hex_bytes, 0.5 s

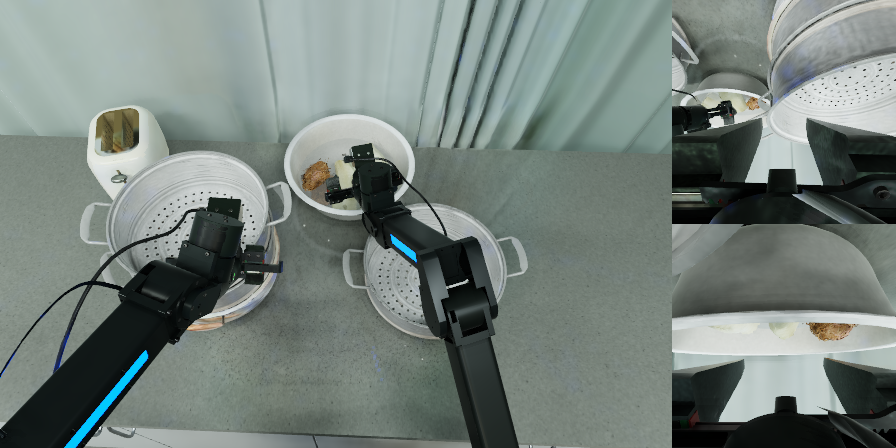R 37 825 655, -23 46 85, -97 -2 -25, 83. L -168 661 358, 3 76 64, -100 -2 8, 40. Camera 949, -1 84 54, 100 1 0

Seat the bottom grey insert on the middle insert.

89E55D5AC8648118317D083060C9427B78237D8851
